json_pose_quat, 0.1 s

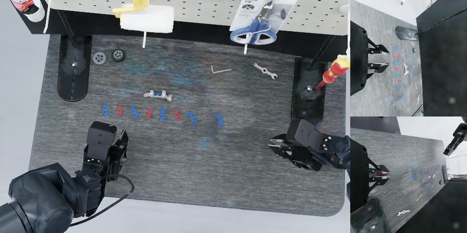R 508 -203 40, 20 61 -77, 95 -30 1, 9. L 487 173 85, 69 -11 -71, -16 -99 0, 26. Camera 258 17 1245, 24 2 -97, 9 -100 0
{"right": {"position": [0.508, -0.203, 0.040], "rotation": [0.198, -0.758, -0.557, -0.274], "gripper": 0.009}, "left": {"position": [0.487, 0.173, 0.085], "rotation": [0.032, 0.922, -0.072, 0.378], "gripper": 0.026}}

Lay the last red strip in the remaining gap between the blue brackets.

{"right": {"position": [0.515, -0.183, 0.042], "rotation": [0.187, -0.782, -0.524, -0.283], "gripper": 0.005}}
